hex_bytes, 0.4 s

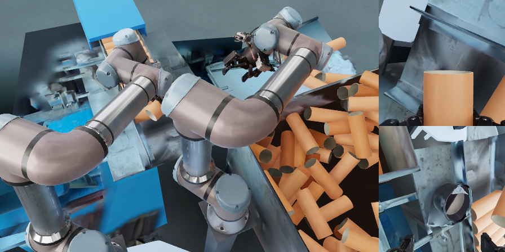R 163 957 846, -51 86 -3, -86 -51 -7, 87. L -101 1011 745, 34 92 -20, -68 39 62, 57. Camera 1390, 0 84 55, 100 0 0

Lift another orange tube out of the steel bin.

9F02D06989A789671F0009008918ED67C98AB4BCF3
